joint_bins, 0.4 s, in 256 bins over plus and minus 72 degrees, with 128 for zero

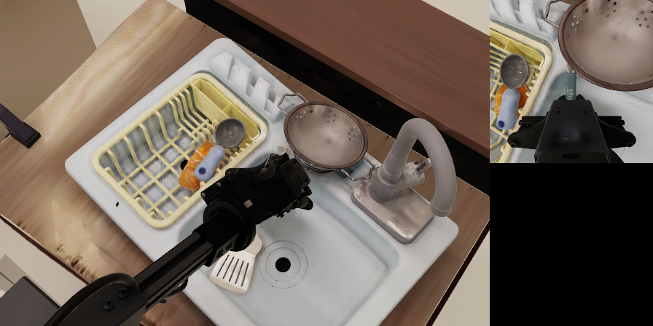R joints -4 5 26 26 43 -34, 335 19 71, 31 24 -92, 25 -95 -17, 12. Camera 82 -127 746, 36 25 -90, 57 -82 0

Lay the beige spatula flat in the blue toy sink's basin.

129 126 121 123 138 131 0
